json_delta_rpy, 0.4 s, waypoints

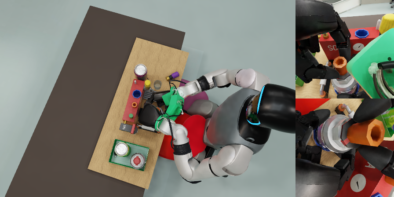R 297 43 74, -10 86 -49, 99 12 1, 63, tips -1 47 136, -4 122 128, -42 41 60. L 298 38 140, -10 -23 -97, -91 42 -1, 22, tips 5 -71 129, 1 -101 125, -42 -41 59. Camera 259 236 1110, 9 -24 -97, -93 -36 0

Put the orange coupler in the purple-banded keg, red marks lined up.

{"right": {"position": {"x": -0.2, "y": -0.1, "z": 0.1}, "grip": 0.20, "thumb": {"thumb_x": 0.1, "thumb_y": 0.2, "thumb_z": 0.0}, "index": {"index_x": 0.0, "index_y": 0.1, "index_z": 0.0}, "middle": {"middle_x": 0.0, "middle_y": 0.0, "middle_z": -0.1}}, "left": {"position": {"x": 1.7, "y": -0.3, "z": -0.3}, "rotation": {"roll": 0.6, "pitch": 0.5, "yaw": -19.2}, "grip": 0.00, "thumb": {"thumb_x": 0.0, "thumb_y": -0.2, "thumb_z": -0.1}, "index": {"index_x": 0.0, "index_y": 0.1, "index_z": 0.0}}}
